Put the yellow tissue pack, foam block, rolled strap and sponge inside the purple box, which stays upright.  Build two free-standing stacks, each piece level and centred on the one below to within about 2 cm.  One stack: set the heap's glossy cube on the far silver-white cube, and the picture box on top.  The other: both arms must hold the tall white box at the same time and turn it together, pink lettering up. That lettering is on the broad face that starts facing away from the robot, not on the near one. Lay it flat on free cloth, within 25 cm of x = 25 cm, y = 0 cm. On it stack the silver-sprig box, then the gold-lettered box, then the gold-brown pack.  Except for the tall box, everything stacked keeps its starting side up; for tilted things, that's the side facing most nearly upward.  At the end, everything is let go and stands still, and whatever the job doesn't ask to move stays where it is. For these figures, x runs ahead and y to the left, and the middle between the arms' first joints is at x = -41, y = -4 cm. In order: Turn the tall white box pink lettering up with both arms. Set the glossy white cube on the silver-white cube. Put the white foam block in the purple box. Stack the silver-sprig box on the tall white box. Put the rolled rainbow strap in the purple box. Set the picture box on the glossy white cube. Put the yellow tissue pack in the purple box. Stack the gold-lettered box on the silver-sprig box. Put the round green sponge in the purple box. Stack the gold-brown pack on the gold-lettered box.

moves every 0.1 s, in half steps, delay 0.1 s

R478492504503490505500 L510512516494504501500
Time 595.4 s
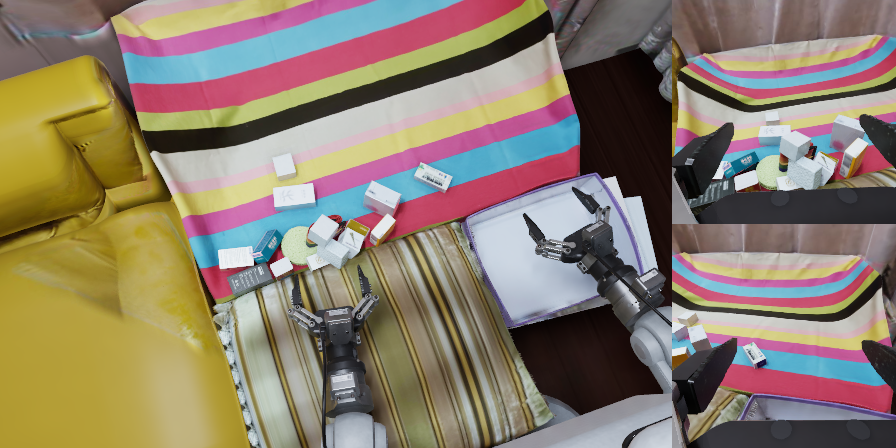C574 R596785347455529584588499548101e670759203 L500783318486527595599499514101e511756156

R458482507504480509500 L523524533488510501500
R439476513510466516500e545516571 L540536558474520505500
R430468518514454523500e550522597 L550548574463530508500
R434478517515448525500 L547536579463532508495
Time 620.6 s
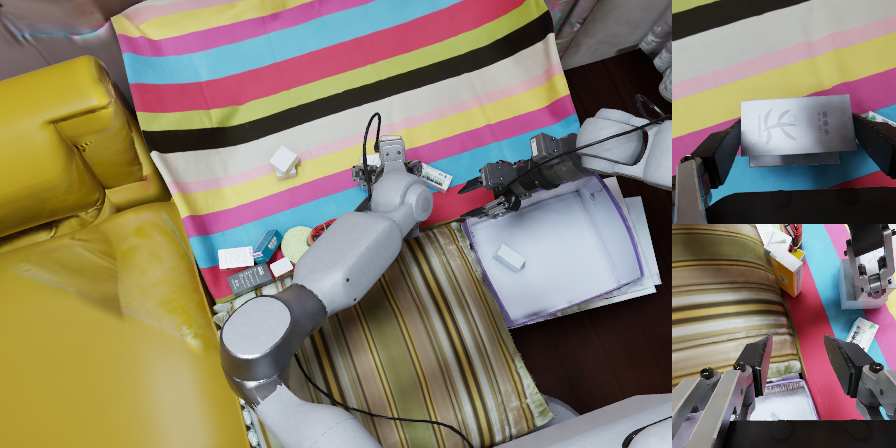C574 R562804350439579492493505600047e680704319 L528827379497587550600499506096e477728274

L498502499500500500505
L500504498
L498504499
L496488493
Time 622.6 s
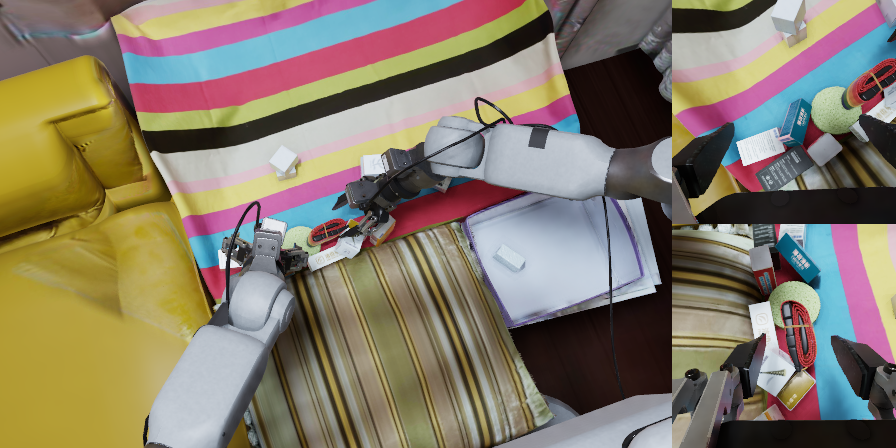C574 R503816344439577480474504597058e628722331 L471805334494586551597516484100e445699219

R495506503e495516495 L489500490
R502504501
R504504501 L497502497
R504504501 L497504497
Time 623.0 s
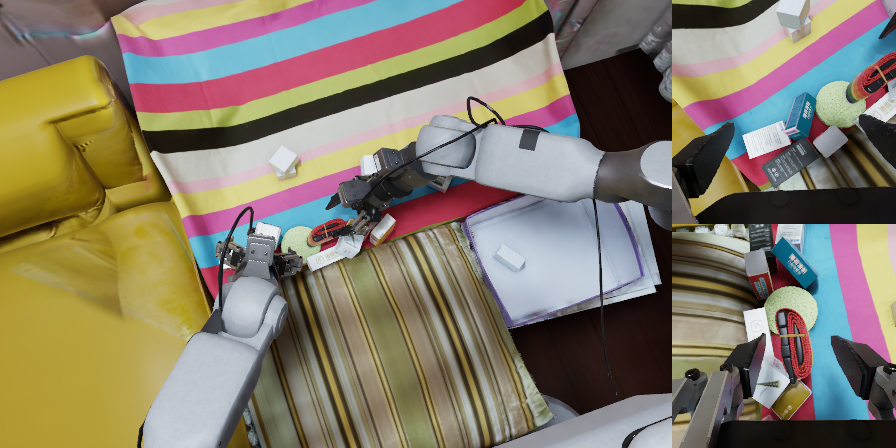C574 R501817345439577480474504596058e625724330 L469804332494586551597516484100e445698217

R504504501 L498502499
R504502501
R504502501
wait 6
R493510489510506498500
R489520480519510495500
R476534465515506496500
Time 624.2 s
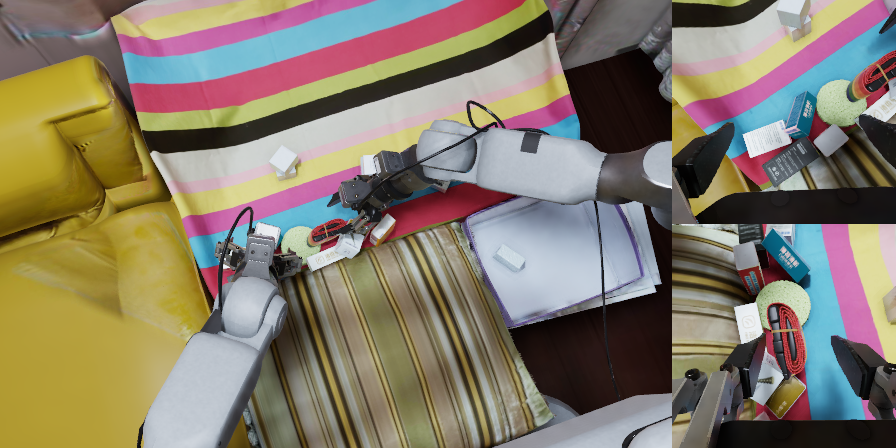C574 R501819346440579487478499598058e625725330 L469804332494586550597517484100e445698217

R470546473512504497500
R476546486506502499500 Le500484508
R483536492 Le500482508
R495520503500500498460
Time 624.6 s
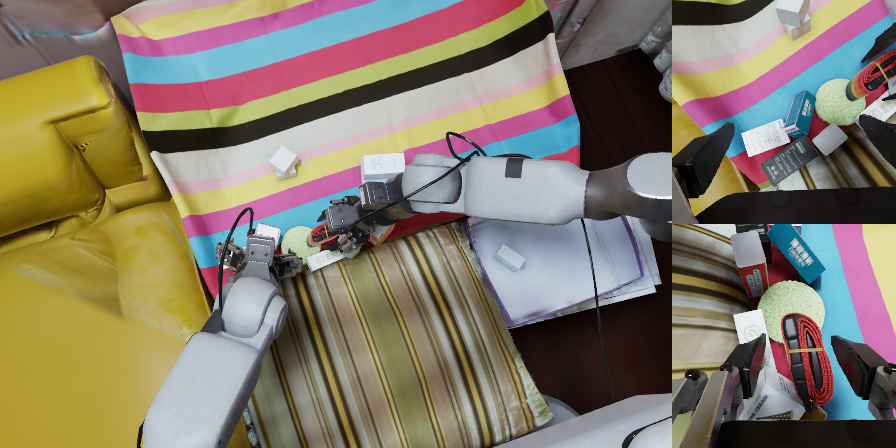C574 R495826341440580494480493598058e622729328 L469805332494586550597516484100e445697217

R498510500500500498460
R499504502502500500469
R500502500502500500486
R500504500500500500488 Le500484508
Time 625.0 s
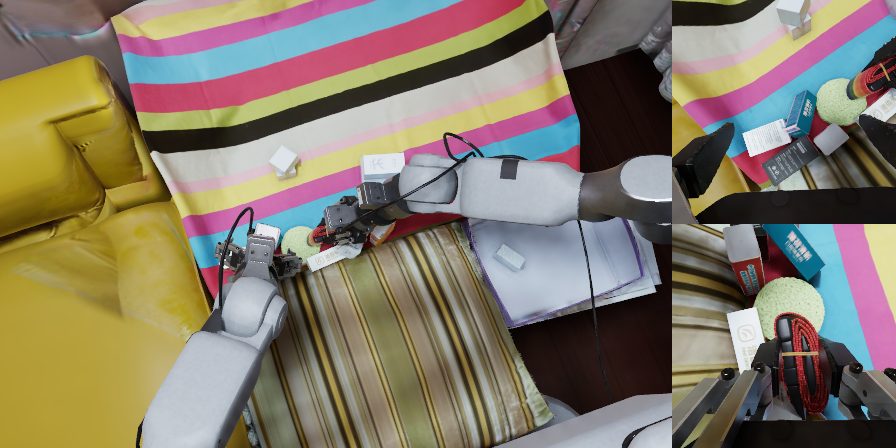C574 R495827341441580494481493598029e621730327 L469804332493586550597517484100e445696218

R500504498500500500488 Le501482510
R499486502500500500488
R498468507
R501430512
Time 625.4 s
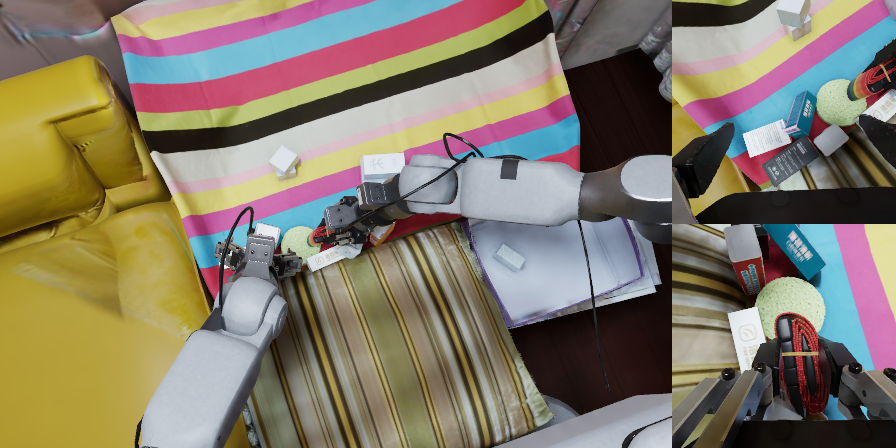C574 R495826341441581494480494598029e622727328 L469804332493586550597517484100e445694219

R503402514501500498490
R530382503500500494490
R553374490500498494490 Le501484510
R589402477502498491490 L521508501498504500493e502484524
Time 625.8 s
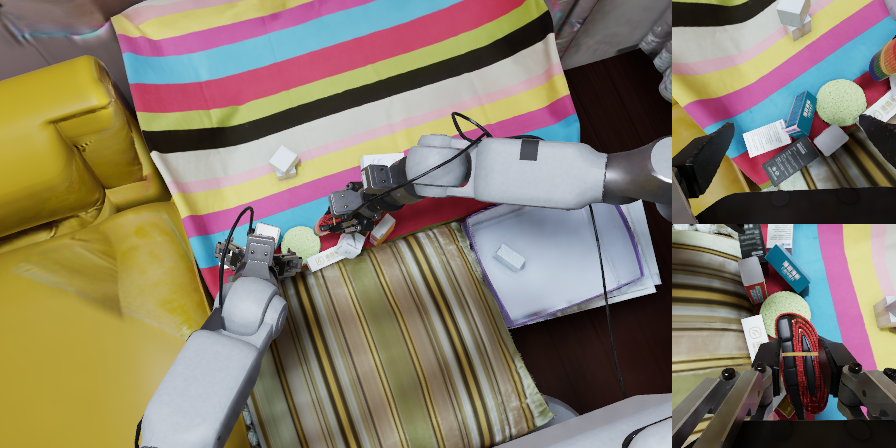C574 R501809343445583494481495598029e629719331 L469804332494586550597516484100e445694220

R609428466501498489490 L540514502497506505493
R625462456499498488490 L582526506496512507476
R627480455499498490490e599438491 L614536508492518510480
R633504454499498488490e595442484 L632542507491522513467
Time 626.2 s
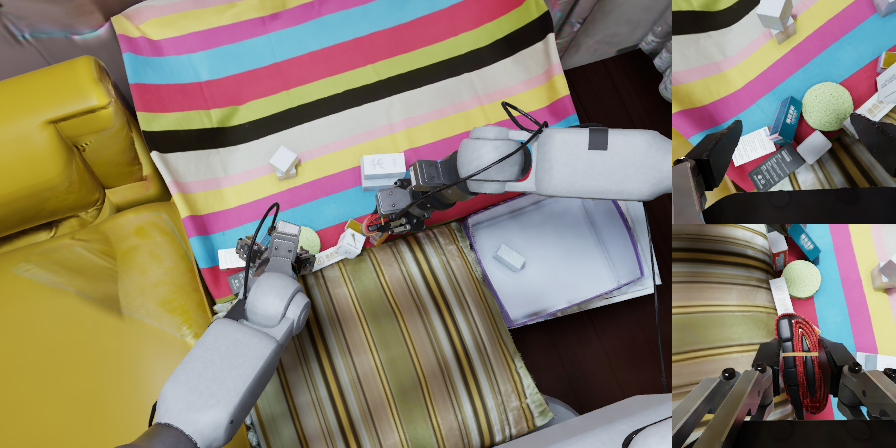C574 R524797338451587494482496598029e649709332 L479808334492587549596521479084e446693230

R636516457501498487490 L634542509491522513477
R633530456501498487490 L626540507490520511483
R631536454499498490490 L614536508492518510494
R627546455498498490490e577470462 L580526506496512507500
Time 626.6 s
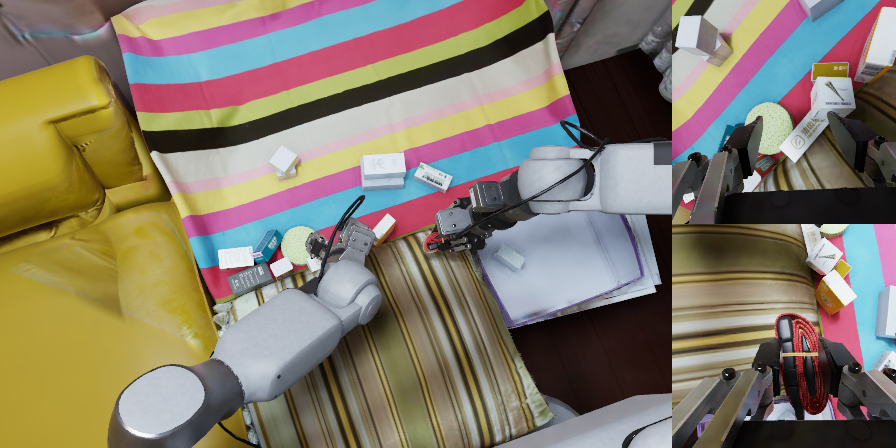C574 R551801330459591494481498598029e668701326 L504816336490589545589528465055e453697251

R625552457498500490490e571468461 L556520502497506503500e534498559
R619558463500500492490 L525510502e523482540
R611560465500500494490 L505500503
R581552471 L494500501
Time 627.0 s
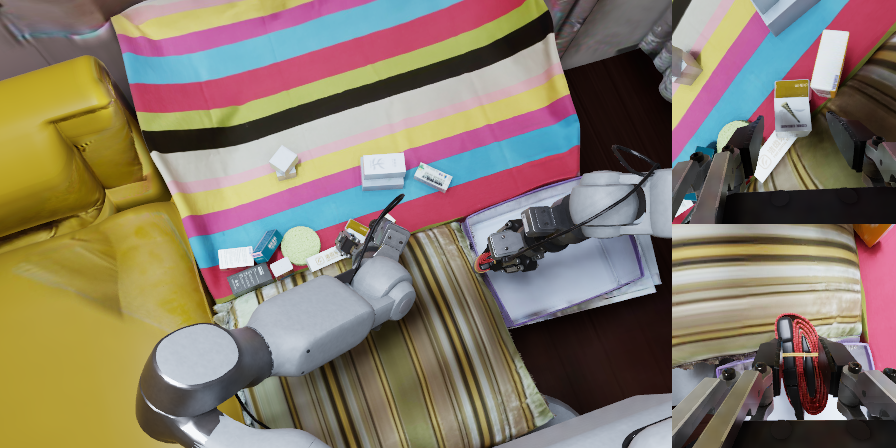C574 R578813322465593494480498598029e683698318 L514819337490589544587529461054e459698263

R558542477497500497490
R526520489e503490497 Le507482513
R509508496e495488505 Le507482513
hold
